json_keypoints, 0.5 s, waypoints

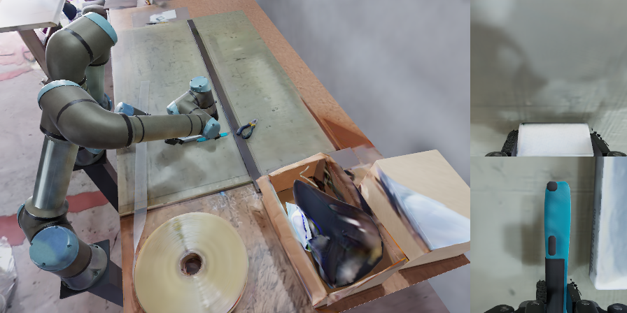R 599 158 52, 15 0 -99, 0 100 0, 19. L 434 226 21, 66 1 -75, 0 100 1, 61. Camera 429 -675 998, 18 58 -80, 95 -30 0
{"right": {"points": [580.6, 158.3, 170.5, 598.7, 139.0, 51.9, 598.8, 177.7, 51.9]}, "left": {"points": [354.1, 225.0, 110.9, 433.8, 265.9, 21.4, 434.0, 185.4, 21.0]}}

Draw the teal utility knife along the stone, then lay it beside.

{"right": {"points": [528.1, 83.5, 154.7, 546.0, 73.7, 36.0, 546.1, 93.7, 36.1]}, "left": {"points": [354.8, 225.3, 112.3, 433.7, 245.7, 21.9, 433.8, 205.9, 21.8]}}
